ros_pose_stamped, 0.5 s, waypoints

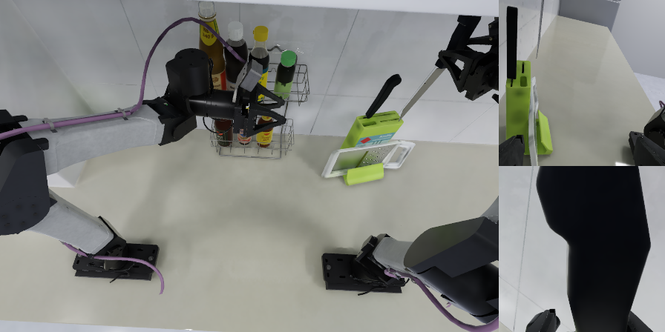R 321 -375 434, 88 42 -23, 48 -83 29, 32. L 253 -66 327, -3 -100 -6, -97 2 22, 57. Camera -110 -12 716, 51 0 -86, 4 -100 3
right_pose: {position: {x: 0.3207, y: -0.3749, z: 0.4340}, orientation: {x: -0.729, y: -0.290, z: -0.618, w: 0.045}}
right_gripper: {position: 0.0323}
left_pose: {position: {x: 0.2526, y: -0.0659, z: 0.3265}, orientation: {x: 0.560, y: -0.463, z: 0.419, w: 0.544}}
left_gripper: {position: 0.0568}

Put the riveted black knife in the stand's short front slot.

right_pose: {position: {x: 0.3454, y: -0.3824, z: 0.4326}, orientation: {x: -0.738, y: -0.267, z: -0.620, w: 0.023}}
right_gripper: {position: 0.0000}
left_pose: {position: {x: 0.2526, y: -0.0660, z: 0.3269}, orientation: {x: 0.560, y: -0.463, z: 0.419, w: 0.544}}
left_gripper: {position: 0.0580}
